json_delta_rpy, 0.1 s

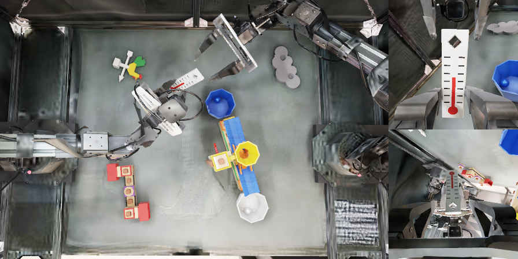R 213 -21 217, -48 77 -43, -69 -63 -36, 55. L 171 50 182, 73 -49 -48, -67 -64 -38, 30. Camera -8 10 864, 10 -1 -100, 1 -100 1

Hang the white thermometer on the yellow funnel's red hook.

{"right": {"position": {"x": 0.5, "y": 0.2, "z": 0.0}, "grip": 0.92}, "left": {"grip": 0.29}}
